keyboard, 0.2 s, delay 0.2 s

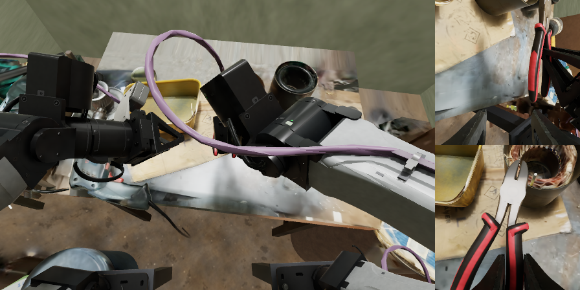R 47 405 238, -8 80 59, 99 -1 16, 15. L -77 382 190, 71 64 29, 67 -74 -2, 35. Camera 573, 2 90 44, 100 -2 0

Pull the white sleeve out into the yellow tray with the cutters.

R> f1 x15 L> d9 f6 s1 k1 l2 x1
